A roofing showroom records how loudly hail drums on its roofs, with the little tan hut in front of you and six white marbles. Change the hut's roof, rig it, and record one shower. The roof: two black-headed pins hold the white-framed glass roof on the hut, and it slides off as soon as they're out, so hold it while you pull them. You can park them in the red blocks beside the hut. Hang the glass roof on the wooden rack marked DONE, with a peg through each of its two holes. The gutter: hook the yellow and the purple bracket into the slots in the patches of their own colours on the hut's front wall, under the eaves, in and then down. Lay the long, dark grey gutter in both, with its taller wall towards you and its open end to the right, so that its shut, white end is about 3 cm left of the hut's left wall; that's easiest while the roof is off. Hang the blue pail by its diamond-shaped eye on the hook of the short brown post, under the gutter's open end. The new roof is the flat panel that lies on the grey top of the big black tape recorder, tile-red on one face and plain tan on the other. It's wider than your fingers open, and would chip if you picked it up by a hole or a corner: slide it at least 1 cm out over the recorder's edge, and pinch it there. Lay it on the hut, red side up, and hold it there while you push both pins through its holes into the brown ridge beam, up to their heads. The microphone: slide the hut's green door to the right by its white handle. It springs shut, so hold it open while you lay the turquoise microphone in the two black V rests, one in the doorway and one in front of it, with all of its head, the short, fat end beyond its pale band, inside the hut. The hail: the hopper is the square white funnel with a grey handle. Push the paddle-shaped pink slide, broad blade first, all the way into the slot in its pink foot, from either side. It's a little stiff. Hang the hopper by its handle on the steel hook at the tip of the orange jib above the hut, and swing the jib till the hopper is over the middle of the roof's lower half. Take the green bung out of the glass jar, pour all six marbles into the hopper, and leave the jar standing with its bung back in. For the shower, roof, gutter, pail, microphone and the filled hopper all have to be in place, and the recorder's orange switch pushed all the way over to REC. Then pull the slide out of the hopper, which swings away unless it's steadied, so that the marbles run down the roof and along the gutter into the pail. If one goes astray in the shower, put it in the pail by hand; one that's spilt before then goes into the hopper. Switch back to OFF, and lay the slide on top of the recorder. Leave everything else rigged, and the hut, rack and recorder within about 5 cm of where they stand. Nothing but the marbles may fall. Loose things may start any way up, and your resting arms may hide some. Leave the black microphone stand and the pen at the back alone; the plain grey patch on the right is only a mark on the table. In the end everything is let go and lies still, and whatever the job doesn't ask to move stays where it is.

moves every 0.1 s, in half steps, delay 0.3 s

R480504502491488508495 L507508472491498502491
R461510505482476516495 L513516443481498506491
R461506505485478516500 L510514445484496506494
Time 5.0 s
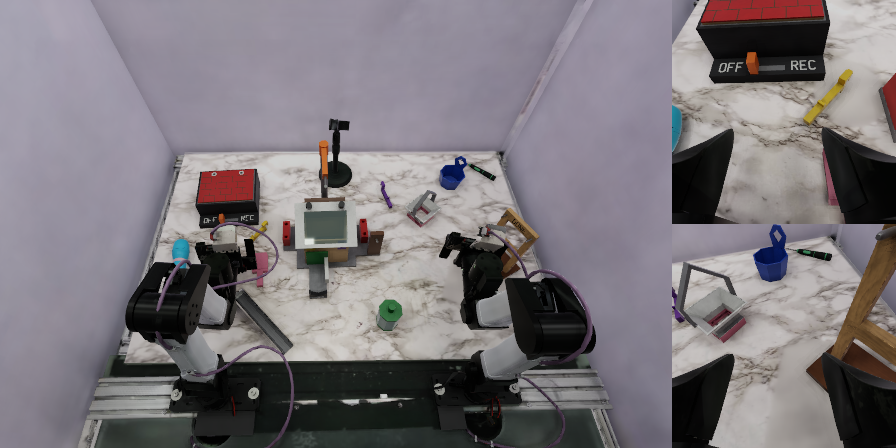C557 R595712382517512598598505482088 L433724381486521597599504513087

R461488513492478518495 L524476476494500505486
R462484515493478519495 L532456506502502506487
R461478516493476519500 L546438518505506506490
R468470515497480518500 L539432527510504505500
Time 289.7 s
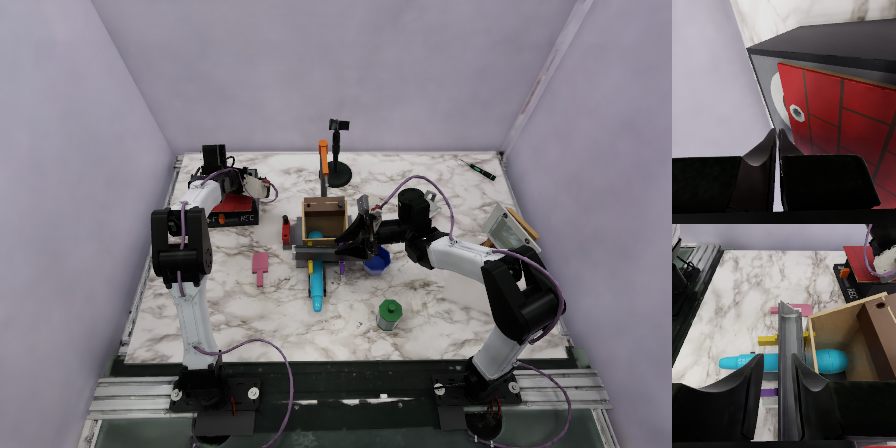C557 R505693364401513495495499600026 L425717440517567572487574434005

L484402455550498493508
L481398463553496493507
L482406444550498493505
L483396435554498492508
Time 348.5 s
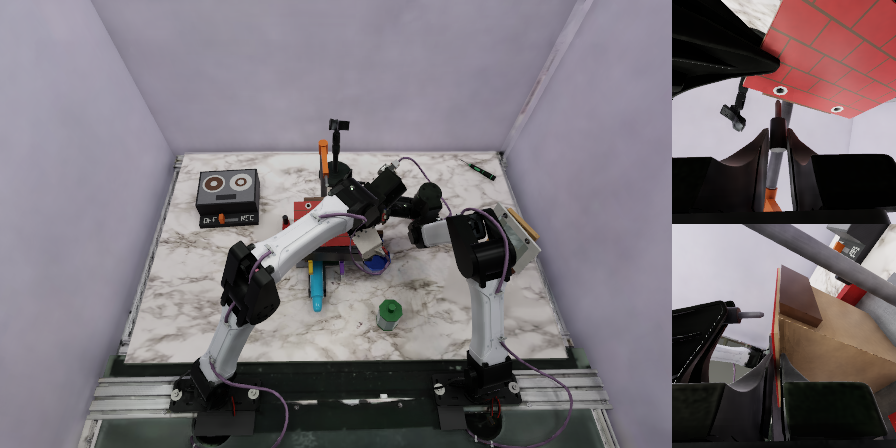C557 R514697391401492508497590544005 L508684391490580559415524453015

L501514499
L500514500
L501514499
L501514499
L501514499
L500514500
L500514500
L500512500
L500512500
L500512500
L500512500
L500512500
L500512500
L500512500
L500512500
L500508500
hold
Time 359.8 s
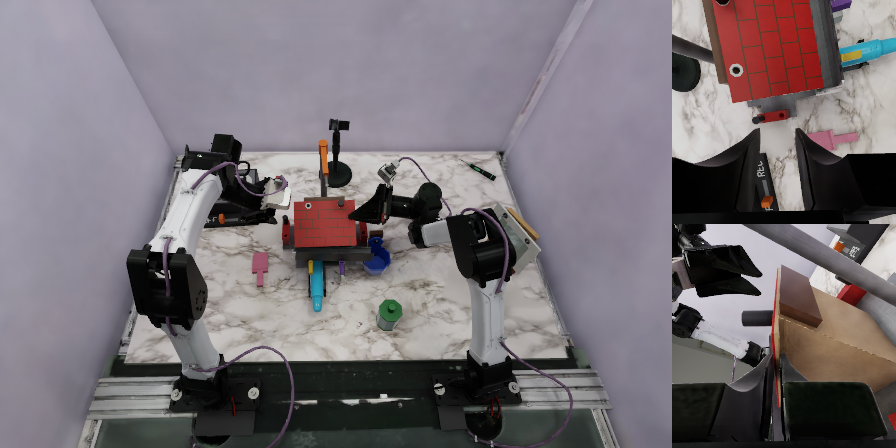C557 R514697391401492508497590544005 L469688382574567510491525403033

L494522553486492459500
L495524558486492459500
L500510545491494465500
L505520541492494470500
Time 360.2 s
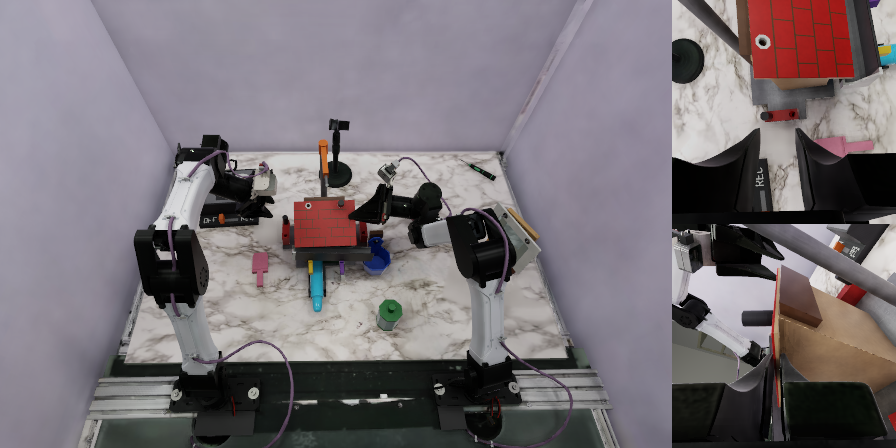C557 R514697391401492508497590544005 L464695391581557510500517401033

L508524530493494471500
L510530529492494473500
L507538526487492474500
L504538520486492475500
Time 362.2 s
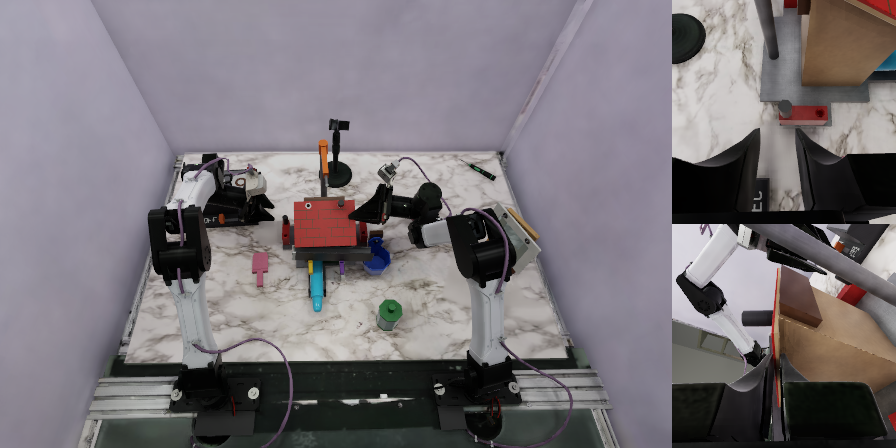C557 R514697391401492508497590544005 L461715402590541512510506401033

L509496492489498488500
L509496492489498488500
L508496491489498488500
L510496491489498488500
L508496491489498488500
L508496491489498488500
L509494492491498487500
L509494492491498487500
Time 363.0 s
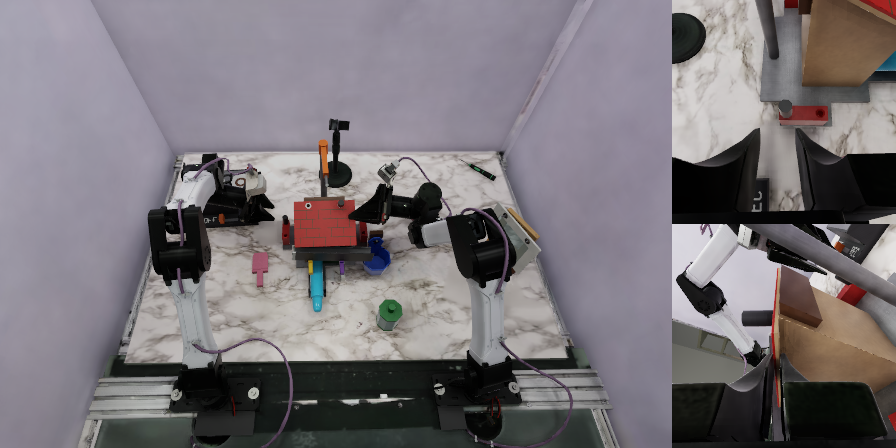C557 R514697391401492508497590544005 L461715402590541512511505401033

L509494492491500487500
L509492492491500487500
L509492492491500487500
L507490493491498487500
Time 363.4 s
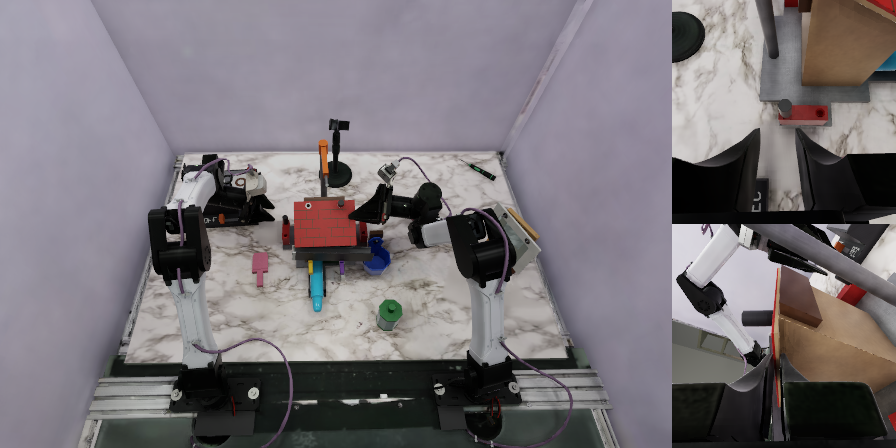C557 R514697391401492508497590544005 L461715402590541512511505401033

L507490493491498487500
L509490492491500487500
L509490492491500487500
L510490494492500488500
L510490494491500487500
L520500493491500487500
L532512493491500487500
L540520494491500487500
L543522494491500487500
L546512497492500488500
L537502499495500488500
L531496499495500488500
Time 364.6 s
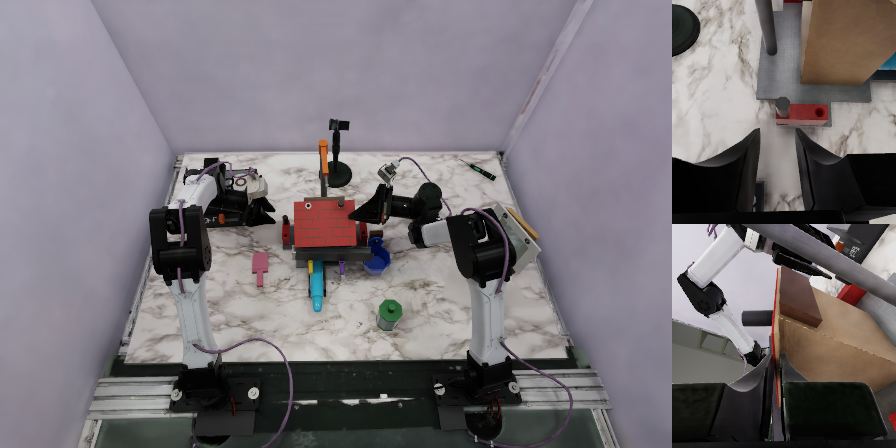C557 R514697391401492508497590544005 L462719402590541512512503401033

L526494499495500488500
L529496496495502488500
L532498493494502490500
L533500492494502490500
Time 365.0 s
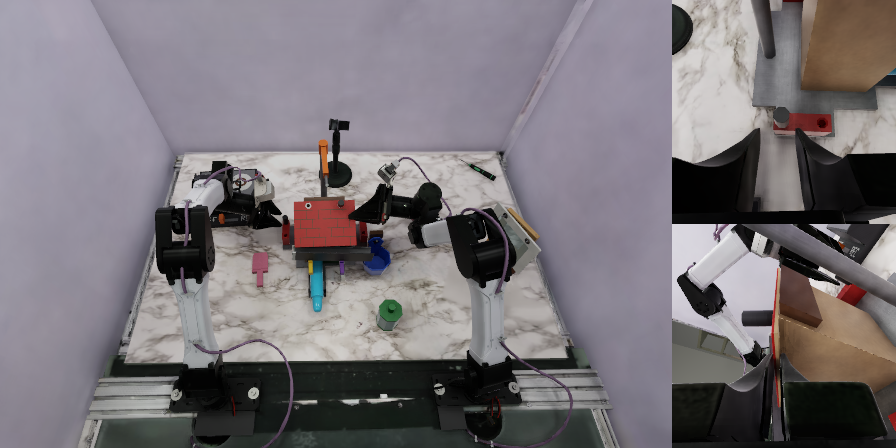C557 R514697391401492508497590544005 L466722402591540512512503401033

L529498490494502490500
L522494491494502490500
L517492493494502490500
L518492490492502491500
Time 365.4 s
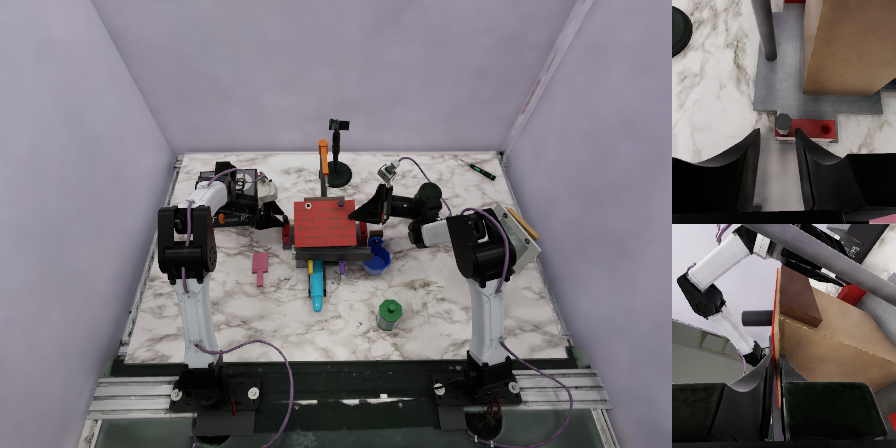C557 R514697391401492508497590544005 L468723403591540512512503401033

L518492490492502491500
L516492488492502491500
L516492488492502491500
L516492488492502491500
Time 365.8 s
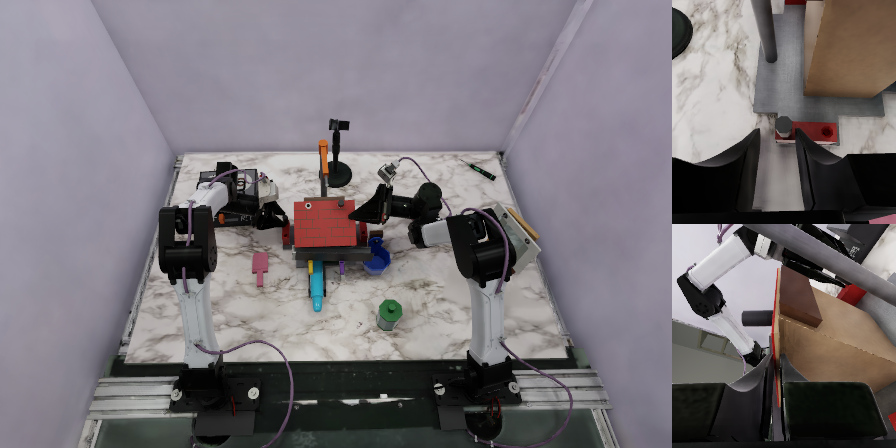C557 R514697391401492508497590544005 L468723403591540513512503401033

L516492488492502491500
L516492488492502491500
L516492488492502491500
L515492490493502493500
L512492492496502493500
L507494493496502496500
L503496495
L503496497
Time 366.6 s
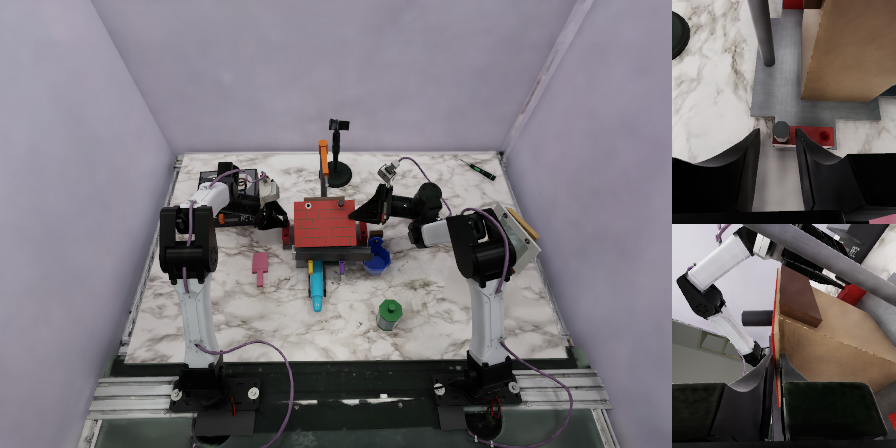C557 R514697391401492508497590544005 L470723402592538512512501401033

L503496497
L503496497
L503496497
L503496497
L503496497
L503496497
L503496497
L501496499
L501496499
hold
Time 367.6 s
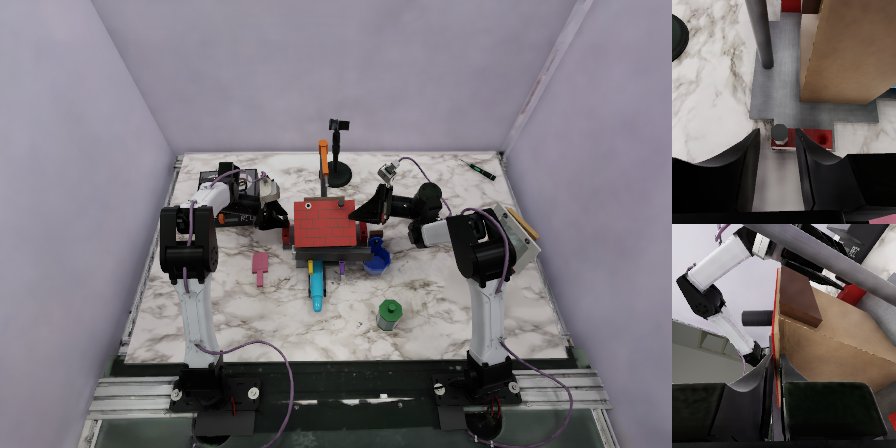C557 R514697391401492508497590544005 L470723402592538511512501401033

L500498503
L500498503501500499466
L501498504501500499466
L501498504501500499479
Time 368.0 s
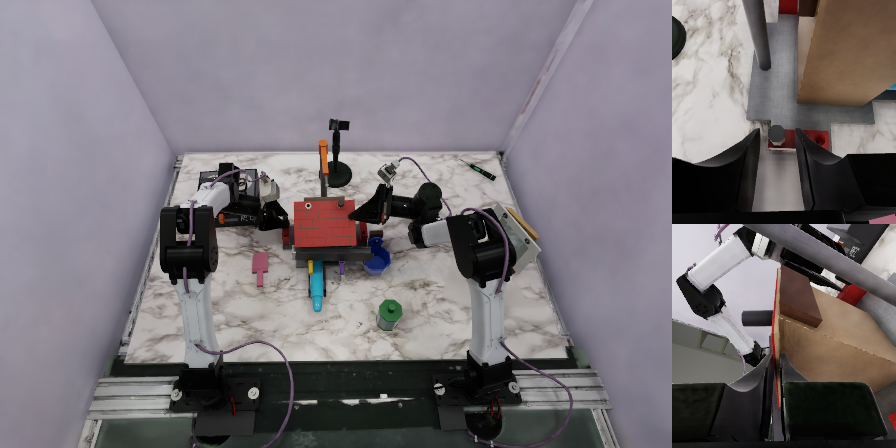C557 R514697391401492508497590544005 L470723401592537510512499401033

L500498503501500499486
L500498503501500499486
L500498503501500499486
hold
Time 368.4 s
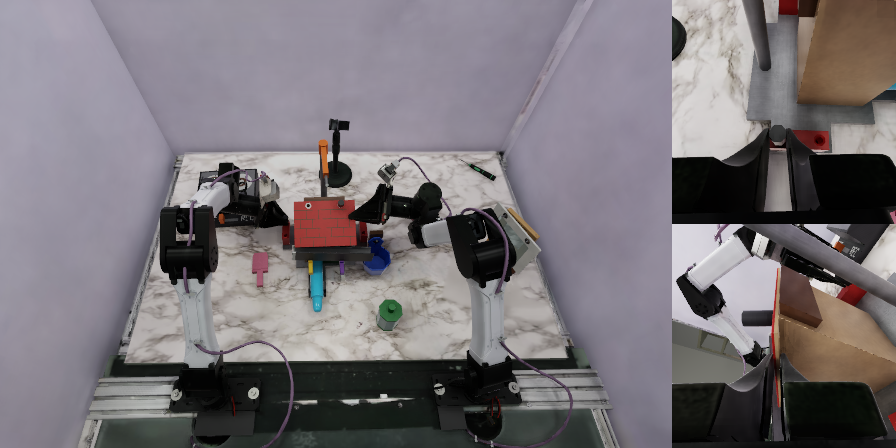C557 R514697391401492508497590544005 L470723401592537510512499401014

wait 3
L499474501
L499450501501500501490
L500438500
L499428499501500501490
L494412490
L487392485504502502490
L474366480513502502490
L463348476520502501490
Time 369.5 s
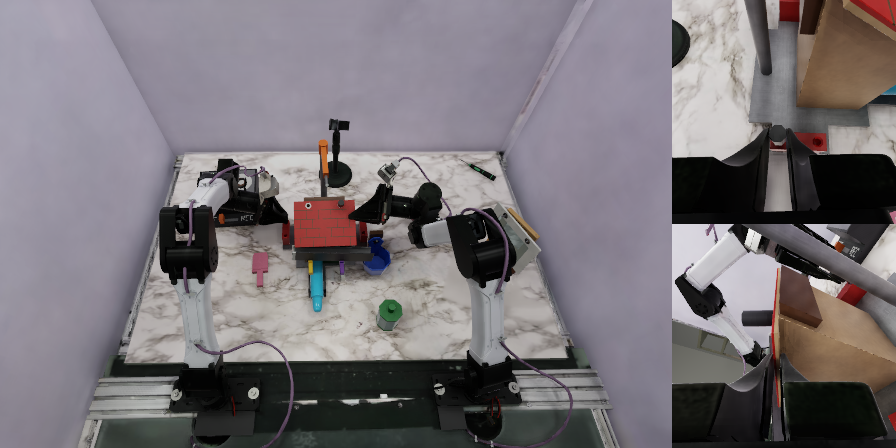C557 R514697391401492508497590544005 L470719402592537510511497401014

L462344469528502502490
L462346466534500502490
L481362461540500502490
L498376459545502506490
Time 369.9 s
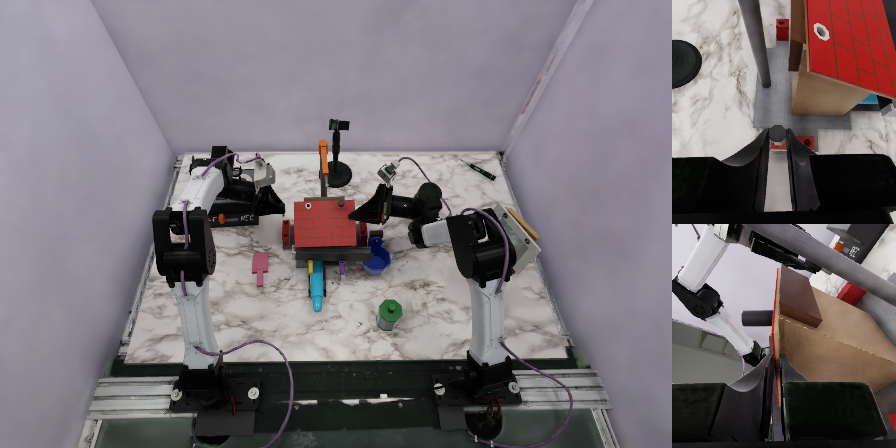C557 R514697391401492508497590544005 L469704400593537509510500401014

L518388457549500507490
L534398462553498512490
L556420472552496510490
L569436484549494510490
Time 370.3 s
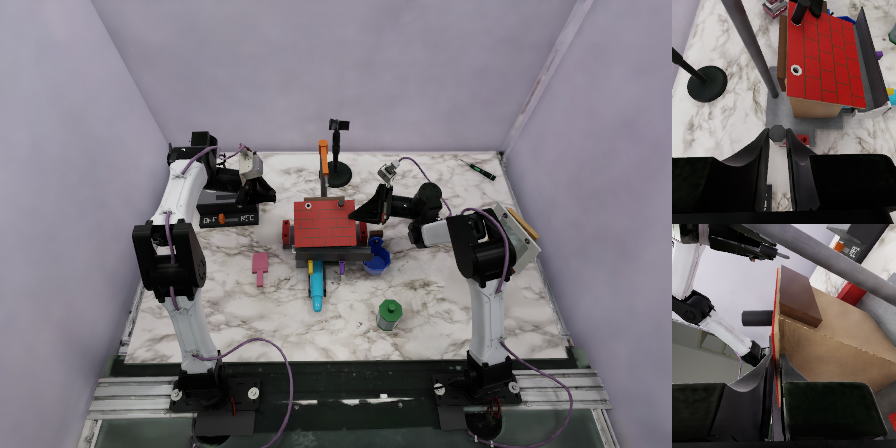C557 R514697391401492508497590544005 L466685395592535516511516402014

L559456501540492510490
L556476512534492505490
L553486517530492503490
L553494512524494503490
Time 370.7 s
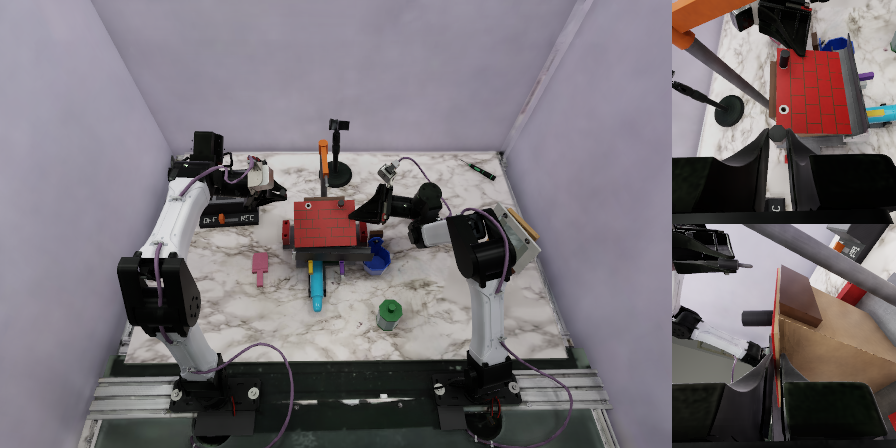C557 R514697391401492508497590544005 L477674386593532519507536407014

L543486513524492503490
L520492520518490503490
L500502521512488505490
L490512522507486507490
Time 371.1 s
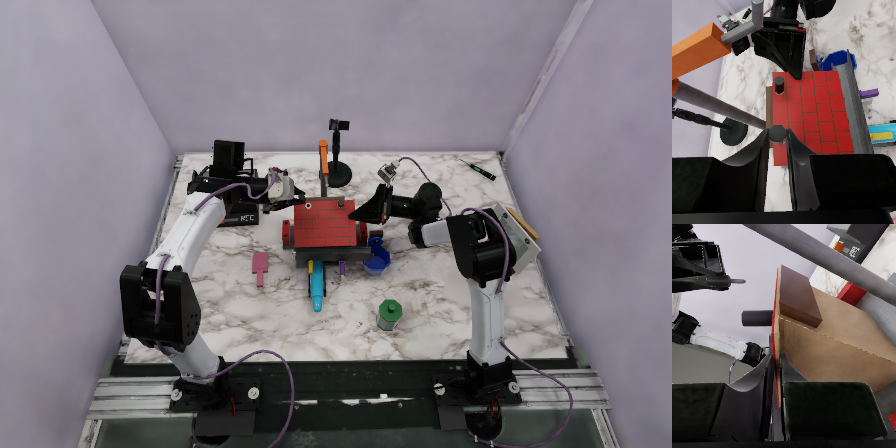C557 R514697391401492508497590544005 L487675384594530518503542409014

L489516521504488507490
L490522519502488509490
L490526519501490507490
L490530519501490507490
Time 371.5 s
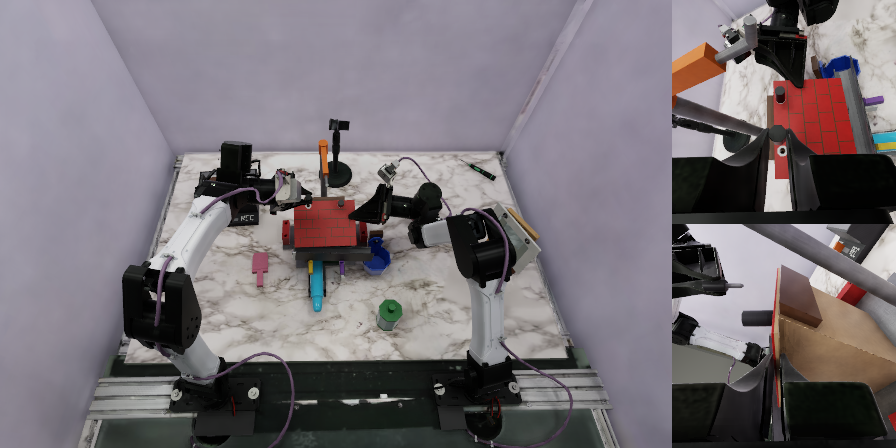C557 R514697391401492508497590544005 L490675385594529518504544411014

L493534519499490508490
L493534519499490508490
L493528519501490507490
L492522521502490509490
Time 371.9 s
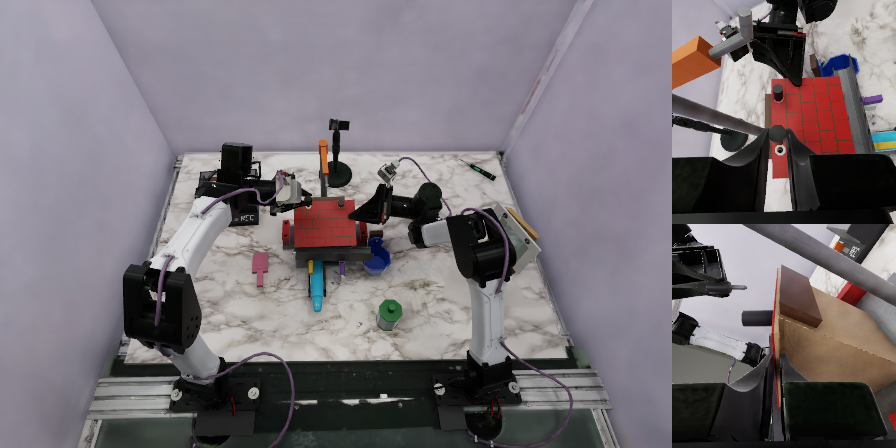C557 R514697391401492508497590544005 L490676384594529518504543410014

L492518521504490507490
L492516521504490507490
L492514521504490507490
L492514521504490507490
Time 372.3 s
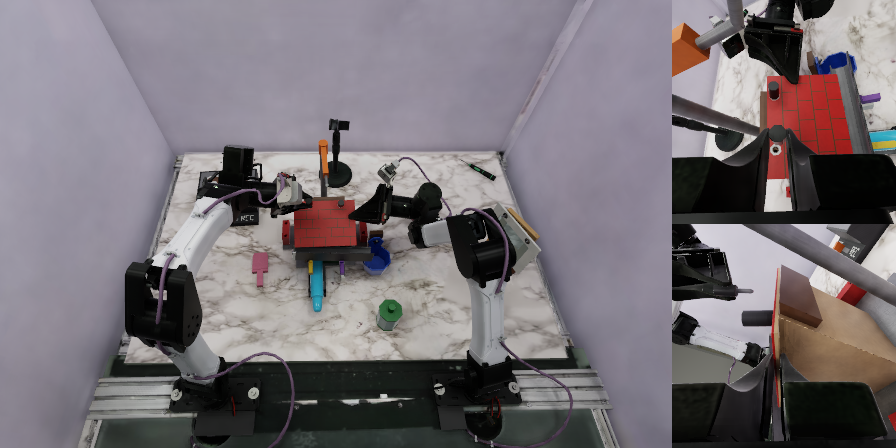C557 R514697391401492508497590544005 L490678384594530517503542409014

L492514521504490507490
L492514521504490507490
L492514521504490507490
L492512518504490507490
L495510512504492504490
L495506507
L497504503
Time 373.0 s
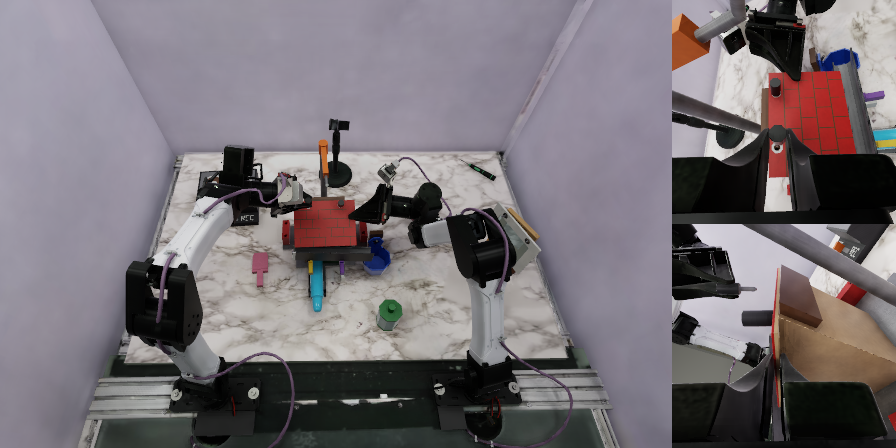C557 R514697391401492508497590544005 L490679386593531519504542409014

L499498501
hold
hold
hold
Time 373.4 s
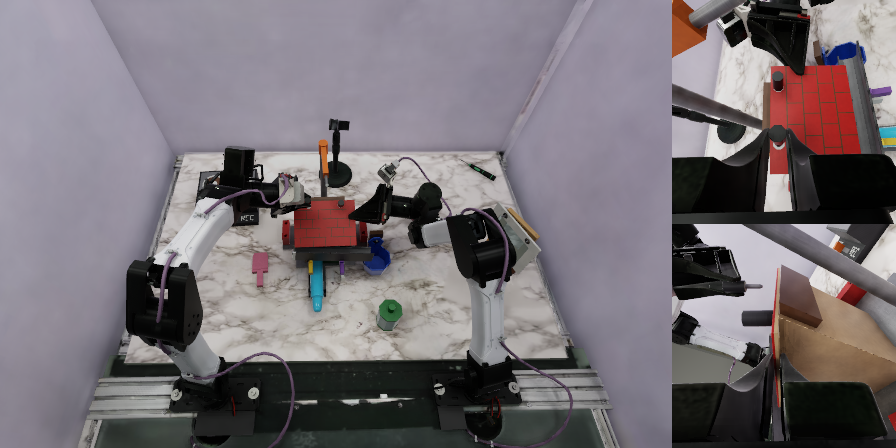C557 R514697391401492508497590544005 L489681387592532521506543410014

L498504504
L498508507503502500490
L498510510
L498510510
L498512510
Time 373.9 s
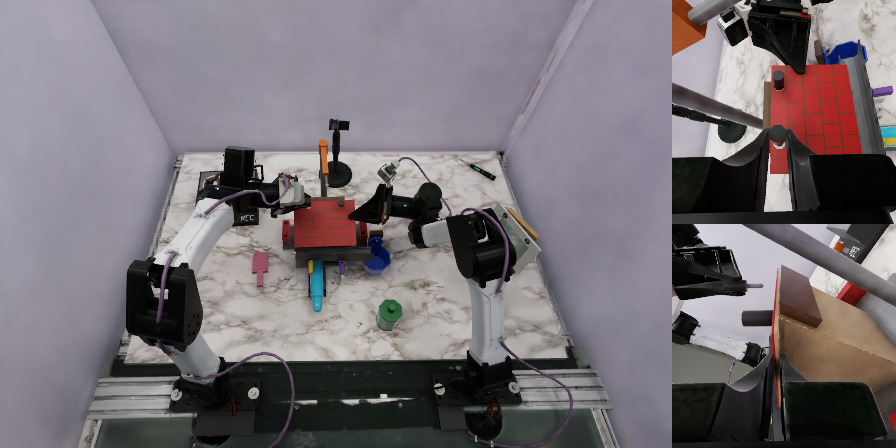C557 R514697391401492508497590544005 L489681387592532522506543410014

L498510510506502498490
L496512511506502498490
L498512510
L498506507
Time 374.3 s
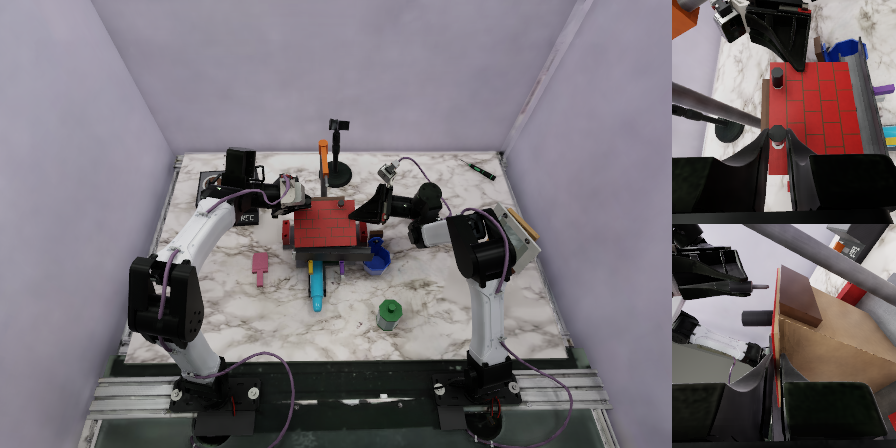C557 R514697391401492508497590544005 L489683388592533522506542410014

hold
hold
hold
hold
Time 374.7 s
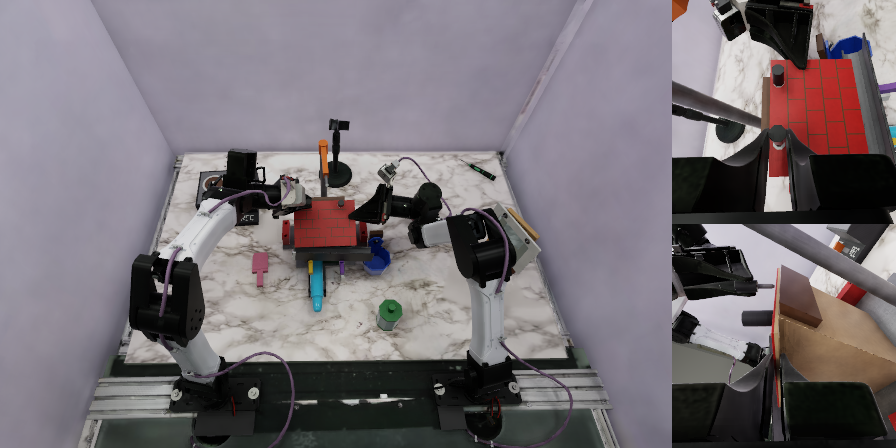C557 R514697391401492508497590544005 L489685389592532522506543410014

L497504503
L497508505504502499490
L497508505
L497504503
hold
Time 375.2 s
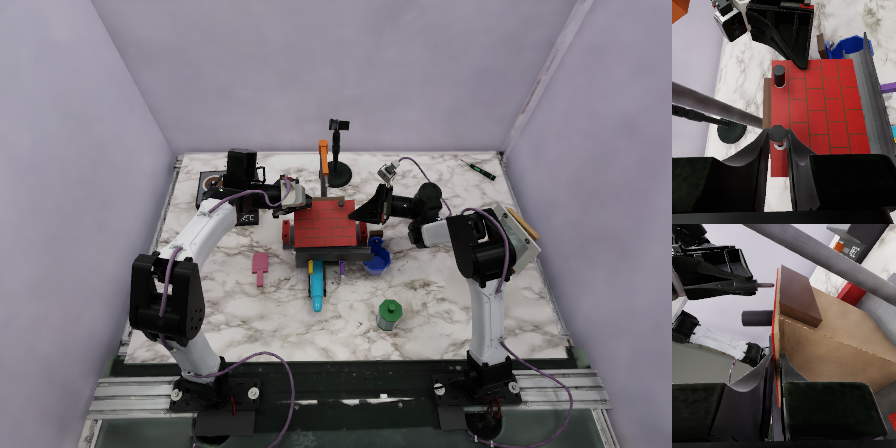C557 R514697391401492508497590544005 L490685389592532522506544410014

hold
hold
L498504504
L498508507
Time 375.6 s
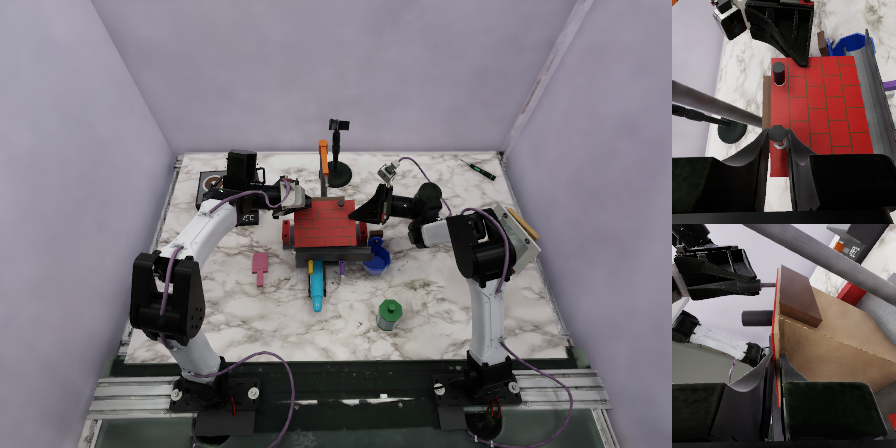C557 R514697391401492508497590544005 L489686389592532522506545411014

L498514510
L498516510
L499518511
L499514511
L501514510
L499514508
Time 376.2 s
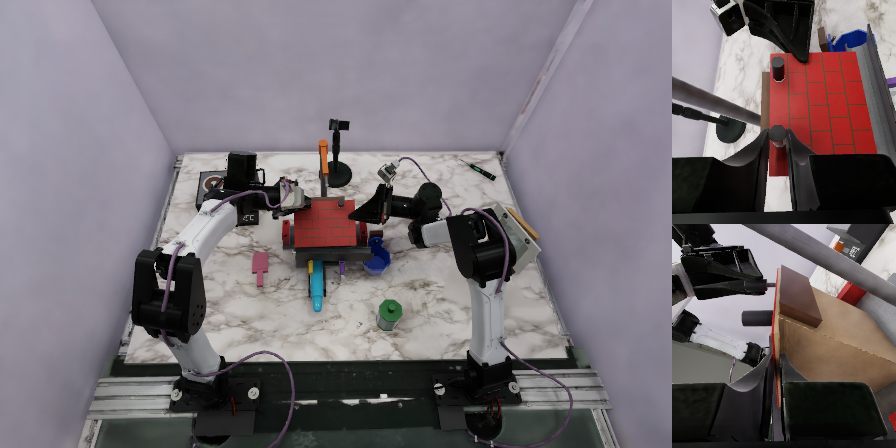C557 R514697391401492508497590544005 L489688390592532522506545411014

L498508507
L498504504
L500502503
hold
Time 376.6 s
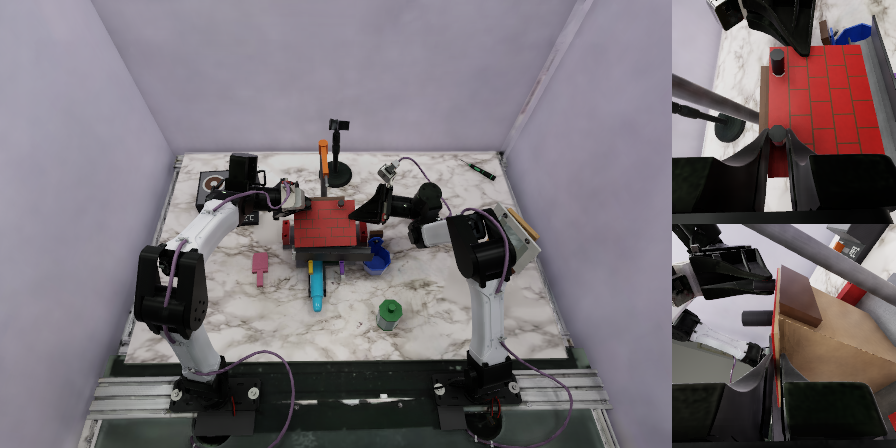C557 R514697391401492508497590544005 L489690392592532522506545411014

hold
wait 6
L500504503
L500506506
L500506506
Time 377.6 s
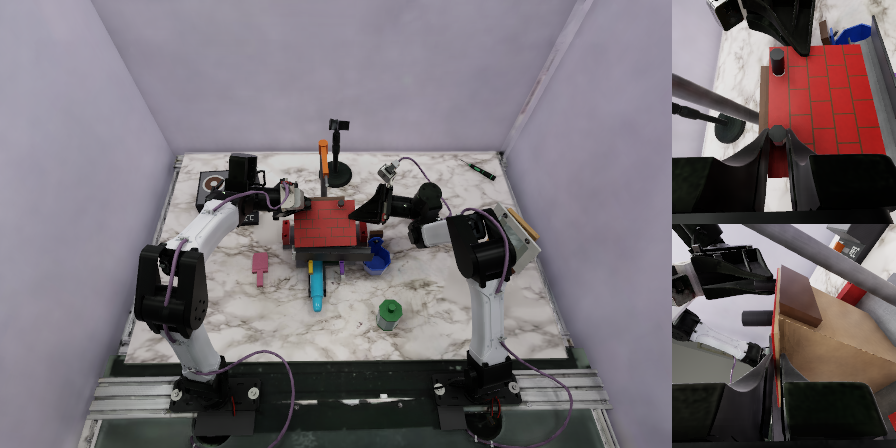C557 R514697391401492508497590544005 L489690392593531521505545411014

L500506506
L501506504
L501506504
L501506504
L500506506
L500506506
L500506506
R500498500500500500515 L500504503500498503514
R500498500500500500515 L500502503500500503505
R501498499500500500520 L501496499500500500523
R503498495500498500508 L501486492500502497514
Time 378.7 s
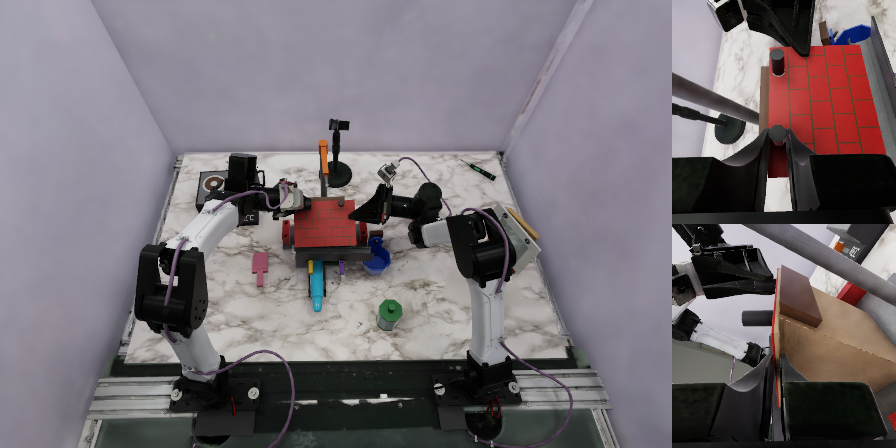C557 R514697391401492508497590544005 L489691392593530521505545411014

R521498497499496499506 L498482483497502500517
R538496501 L495482473493502501505
R559496501492496491500 L482460468494504500500
R575494500487494485500 L470436463497504500500
